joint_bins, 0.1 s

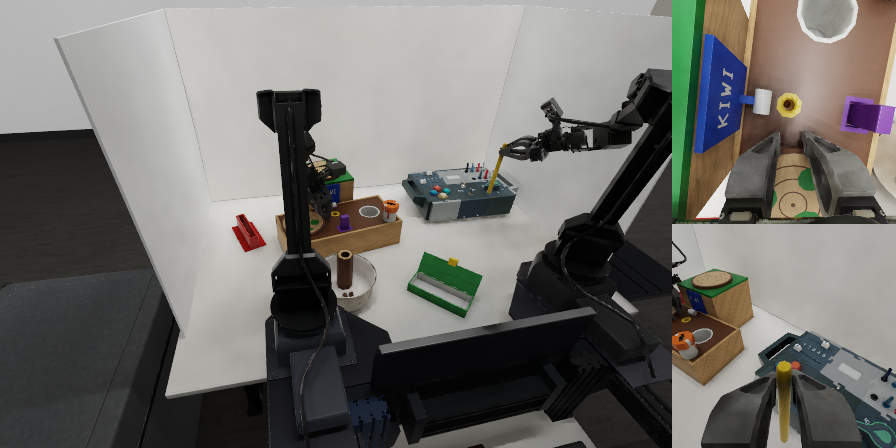R joints -40 -13 46 -105 -69 62, 344 -325 286, 70 59 -40, 65 -76 0, 11. L joints -7 19 21 153 -44 -95, 404 186 107, 10 -34 -94, -96 -28 -1, 23. Camera -402 323 664, 79 -17 -59, -21 -98 0

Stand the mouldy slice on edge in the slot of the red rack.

128 128 128 128 128 128 0 130 127 129 128 128 131 83
